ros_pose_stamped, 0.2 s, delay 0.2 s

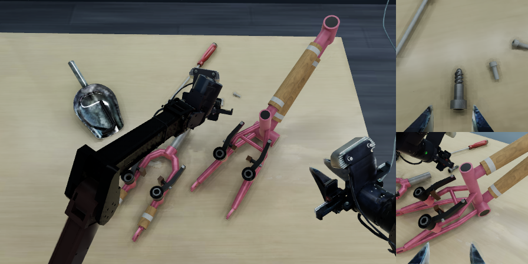R 256 -251 248, 75 46 -47, 52 -86 -2, 35. L 539 -24 64, 68 -13 -72, -20 -98 -2, 34. Camera -11 -6 849, 50 0 -86, 0 -100 0
right_pose: {position: {x: 0.2556, y: -0.2510, z: 0.2481}, orientation: {x: -0.827, y: -0.225, z: -0.495, w: 0.145}}
right_gripper: {position: 0.0348}
left_pose: {position: {x: 0.5388, y: -0.0240, z: 0.0637}, orientation: {x: 0.922, y: -0.099, z: 0.373, w: 0.028}}
left_gripper: {position: 0.0340}

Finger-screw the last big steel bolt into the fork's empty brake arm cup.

right_pose: {position: {x: 0.2556, y: -0.2510, z: 0.2480}, orientation: {x: -0.827, y: -0.226, z: -0.495, w: 0.144}}
right_gripper: {position: 0.0343}
left_pose: {position: {x: 0.5478, y: -0.0289, z: 0.0268}, orientation: {x: 0.921, y: -0.104, z: 0.374, w: 0.035}}
left_gripper: {position: 0.0353}
